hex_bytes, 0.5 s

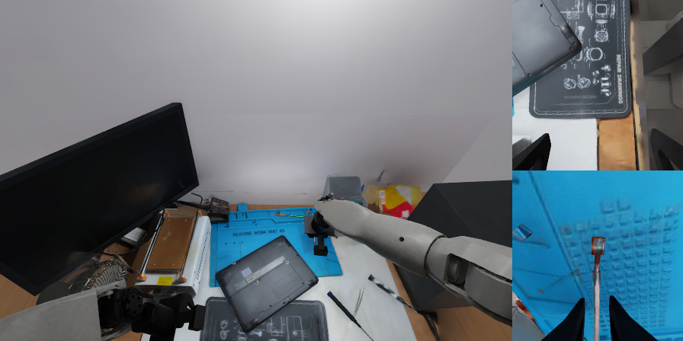R 238 854 506, 3 99 16, -100 1 10, 20. L -145 708 154, 50 87 0, -1 0 -100, 81. Base. Camera 875, 1 71 71, 100 -2 0

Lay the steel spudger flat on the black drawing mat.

7B18208087DF7EE821C2C800800800800800800163800800800
